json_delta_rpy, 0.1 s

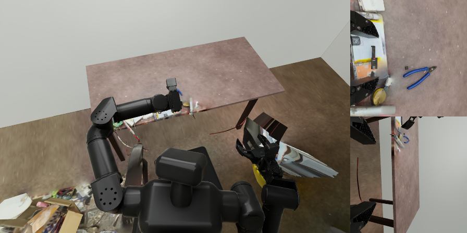R 375 -326 109, 93 28 -25, 29 -96 -1, 82. L 581 67 31, 48 12 -87, 24 -97 0, 51. Camera -131 30 1031, 54 1 -84, 5 -100 2

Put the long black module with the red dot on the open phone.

{"left": {"position": {"x": -0.4, "y": -1.8, "z": -3.2}, "grip": 0.43}}
